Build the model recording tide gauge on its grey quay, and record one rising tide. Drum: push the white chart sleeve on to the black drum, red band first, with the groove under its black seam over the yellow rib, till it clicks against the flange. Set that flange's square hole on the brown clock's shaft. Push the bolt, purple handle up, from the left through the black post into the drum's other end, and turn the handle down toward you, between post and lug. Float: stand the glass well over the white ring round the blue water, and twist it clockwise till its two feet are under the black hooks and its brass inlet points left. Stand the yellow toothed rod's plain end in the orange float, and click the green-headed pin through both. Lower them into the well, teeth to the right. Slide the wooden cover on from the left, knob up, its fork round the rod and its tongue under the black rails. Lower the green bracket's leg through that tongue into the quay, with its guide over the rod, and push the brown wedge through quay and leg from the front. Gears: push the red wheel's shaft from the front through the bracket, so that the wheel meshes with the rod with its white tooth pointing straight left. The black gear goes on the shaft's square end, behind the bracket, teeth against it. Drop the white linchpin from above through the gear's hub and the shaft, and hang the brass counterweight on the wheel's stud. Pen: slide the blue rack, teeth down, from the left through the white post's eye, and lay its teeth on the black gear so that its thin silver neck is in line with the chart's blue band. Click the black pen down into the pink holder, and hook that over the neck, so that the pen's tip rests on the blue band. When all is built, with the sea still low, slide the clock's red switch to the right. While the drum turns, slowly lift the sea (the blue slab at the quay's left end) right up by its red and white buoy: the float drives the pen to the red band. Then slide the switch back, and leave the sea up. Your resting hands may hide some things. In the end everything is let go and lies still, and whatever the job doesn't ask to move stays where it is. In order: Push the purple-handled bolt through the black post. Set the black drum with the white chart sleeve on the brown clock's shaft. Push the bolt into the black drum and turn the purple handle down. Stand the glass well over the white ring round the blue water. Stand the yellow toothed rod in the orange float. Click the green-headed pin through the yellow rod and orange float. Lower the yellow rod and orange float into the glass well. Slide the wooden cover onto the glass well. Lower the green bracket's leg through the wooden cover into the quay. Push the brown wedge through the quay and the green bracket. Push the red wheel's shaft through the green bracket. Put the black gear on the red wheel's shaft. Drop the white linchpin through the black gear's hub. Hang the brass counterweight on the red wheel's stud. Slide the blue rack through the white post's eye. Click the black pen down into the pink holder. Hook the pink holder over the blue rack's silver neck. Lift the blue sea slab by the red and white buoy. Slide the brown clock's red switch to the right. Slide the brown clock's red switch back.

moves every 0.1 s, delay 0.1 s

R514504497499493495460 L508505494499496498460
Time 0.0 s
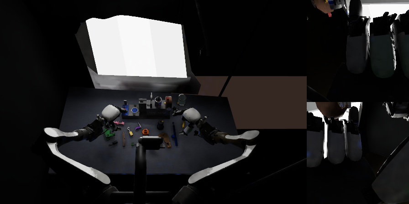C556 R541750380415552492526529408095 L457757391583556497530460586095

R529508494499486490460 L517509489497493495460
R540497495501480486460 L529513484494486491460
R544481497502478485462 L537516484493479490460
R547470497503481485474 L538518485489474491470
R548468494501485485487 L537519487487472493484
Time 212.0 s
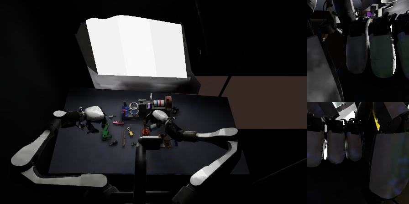C556 R492757381404524482519504402010 L430741368550571450570500572023

R503504502500496499495
R501502502500495500495
R499502503501498499495
R497502503501502499495
R495502498499505500495
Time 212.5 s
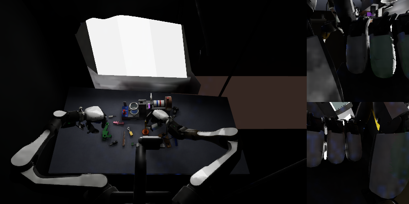C556 R493758383406525478524504403010 L430741368550571450570500572023

R496504494498507500495
R499504493498502501495
R502503495498498501495
R503504499
R502504500
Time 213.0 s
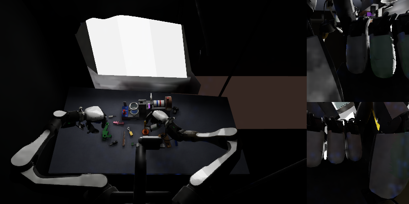C556 R492759382405525482520504402010 L430741368550571450570500572023

R501502500
R501502499
R501502499
R501502499
hold
R499502499
R497502499
R498503499
R498504499
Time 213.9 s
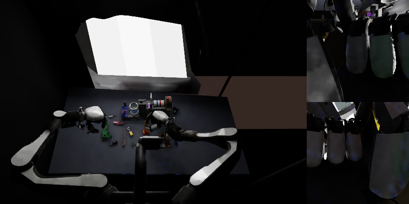C556 R493760382405526482520504402009 L430741368550571450570500572023

R499505499
R499505499
R499506500
R499506499
R499507499
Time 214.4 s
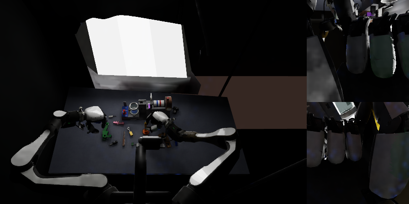C556 R493762382405525482519504402009 L430741368550571450570500572023

R499508498
R499507498
R499506497
R500506497
R500506496
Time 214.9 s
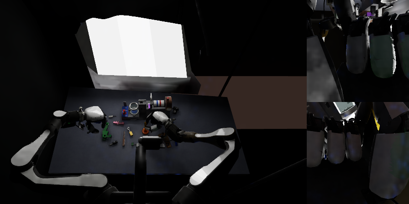C556 R493762383404523483518505402009 L430741368550571450570500572023

R500506496
R500506497
R500500500500500500495
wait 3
R500502499
R500504498
R500504498
R501503498
R501503498
R501504498
R500503498
R501503499
R501503499
R500503498
R500503499
R500502499 L511500496499497500506
R500502499 L522500492498495499506
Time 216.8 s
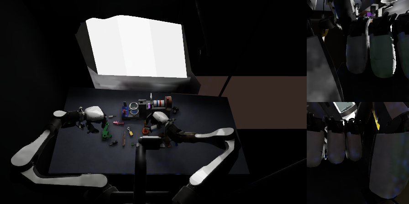C556 R492762383404522484518506402009 L430742368551571451569501572023

R501502499 L537504487496492499506
R500502499 L545508483493488501505
R500502499 L551519480492484504500
R501502499 L556526479493482506500
R501502499 L548532480494480506500
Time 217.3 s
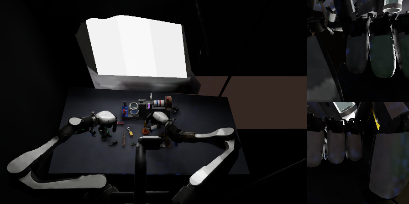C556 R492762383404522484518506402009 L448747361561566456550512586025

R500502499 L541534486499481506500
R500503499 L533538490500479501500
R500502499 L527541495503480499500
R501502499 L516545503508486499500
R501502499 L512547505507486494500
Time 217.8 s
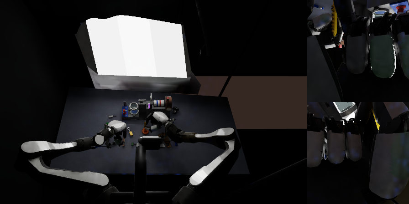C556 R492762383404522484518506402009 L463762360572568483513511599025

R500502499 L509543502505491496500
R500502499 L508538501503495498500
R500502499 L509522498
R500502499 L507510497
R501502499 L504503498
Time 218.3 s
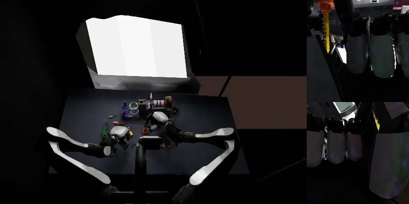C556 R492762383404522484518506402009 L466777362577564497501504600025

R500502499
R500502499
R500502499
R500502499
R500502499
R501502499 L505504500
R500502499 L509508501
R500502499 L510507500
R501502499 L511506498
